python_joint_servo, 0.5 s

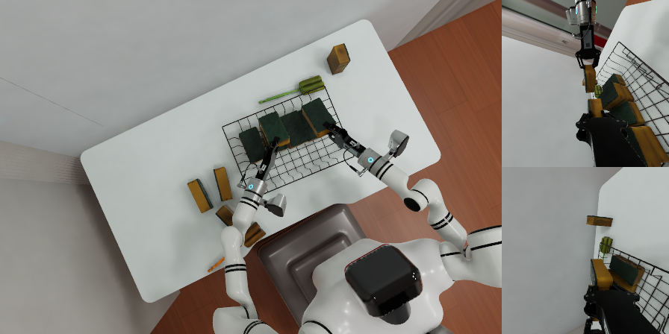R joints -26 116 -114 -112 26 21 77, 398 -165 162, 88 29 -37, -38 -3 -93, 27. L joints -16 -113 113 66 55 30 3, 436 -8 149, 58 -78 -24, -33 5 -94, 24. Camera 329 139 1225, 7 -4 -100, -49 -87 0
right.servo_j([-0.459, 2.024, -1.995, -1.961, 0.455, 0.367, 1.344])
right.gripper.move(0.027)
left.servo_j([-0.273, -1.966, 1.980, 1.145, 0.965, 0.532, 0.048])
left.gripper.move(0.024)

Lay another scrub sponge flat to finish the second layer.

right.servo_j([-0.472, 2.087, -2.023, -1.826, 0.449, 0.193, 1.329])
right.gripper.move(0.021)
left.servo_j([-0.271, -1.966, 1.980, 1.146, 0.966, 0.530, 0.048])
left.gripper.move(0.017)
